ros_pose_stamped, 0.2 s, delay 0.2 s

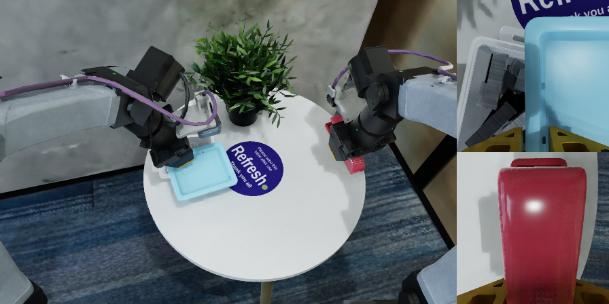R 316 -246 49, 22 6 -97, 33 -94 2, 26. L 300 71 65, 15 -38 -91, -94 -33 -2, 12. Camera -116 3 718, 54 -2 -84, -1 -100 1
right_pose: {position: {x: 0.3157, y: -0.2461, z: 0.0490}, orientation: {x: -0.979, y: -0.168, z: -0.112, w: 0.010}}
right_gripper: {position: 0.0260}
left_pose: {position: {x: 0.3002, y: 0.0714, z: 0.0649}, orientation: {x: 0.797, y: -0.566, z: 0.176, w: 0.112}}
left_gripper: {position: 0.0119}

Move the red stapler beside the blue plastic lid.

right_pose: {position: {x: 0.2903, y: -0.1986, z: 0.0459}, orientation: {x: -0.946, y: -0.306, z: -0.104, w: 0.018}}
right_gripper: {position: 0.0214}
left_pose: {position: {x: 0.2735, y: 0.0634, z: 0.0793}, orientation: {x: 0.876, y: -0.424, z: 0.221, w: 0.066}}
left_gripper: {position: 0.0073}
